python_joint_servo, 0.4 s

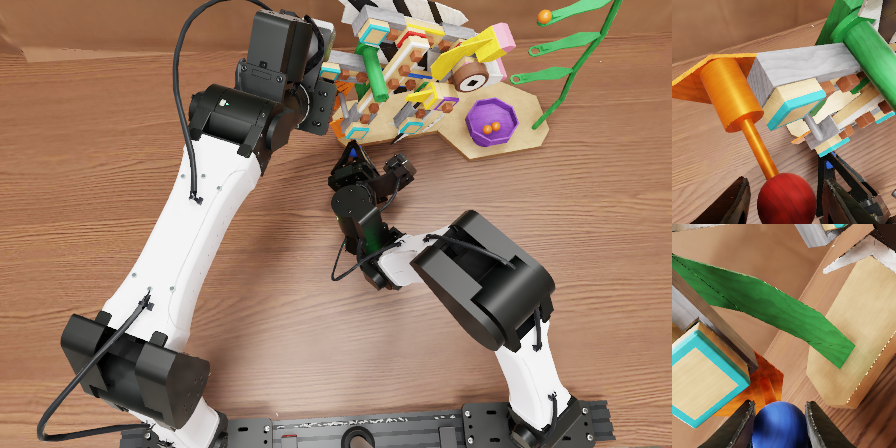R joints 40 128 57 54 40 71, 472 -13 91, 98 -3 -18, -17 -51 -85, 25. L joints -23 103 105 -48 -2 -2, 460 60 293, 63 -25 -74, -37 -93 0, 37. Camera 44 46 888, 34 -2 -94, -6 -100 0
right.servo_j([0.704, 2.231, 0.987, 0.935, 0.703, 1.236])
right.gripper.move(0.025)
left.servo_j([-0.401, 1.800, 1.830, -0.837, -0.027, -0.027])
left.gripper.move(0.037)

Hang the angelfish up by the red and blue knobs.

right.gripper.move(0.023)
left.servo_j([-0.399, 1.819, 1.850, -0.852, -0.025, -0.027])
left.gripper.move(0.036)
